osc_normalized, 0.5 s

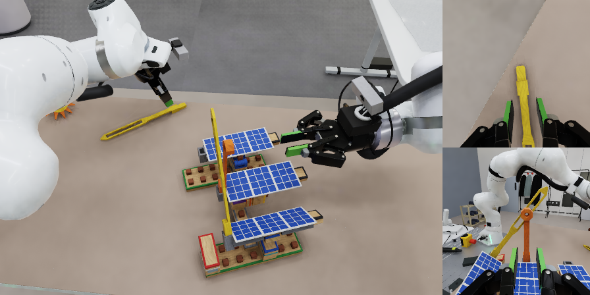R 442 -130 231, -31 95 1, 95 31 2, 30. L 734 199 64, 17 -24 -95, -81 -58 0, 37. Camera 7 -29 738, 63 5 -77, 8 -100 0

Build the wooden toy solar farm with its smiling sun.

[0.000, 0.000, 0.000, 0.000, 0.000, 0.000, 0.30, 0.041, -0.048, -0.222, -0.015, -0.001, 0.015, 0.16]
